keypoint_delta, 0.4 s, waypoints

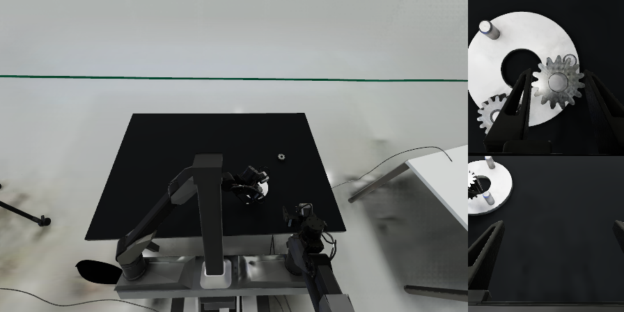R 282 797 279, 1 45 89, 100 -2 0, 94. L 138 871 396, 55 77 31, 47 1 -88, 42. Camera 930, 2 82 56, 100 -2 0

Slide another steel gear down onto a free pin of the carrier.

L514495498501494511515494489
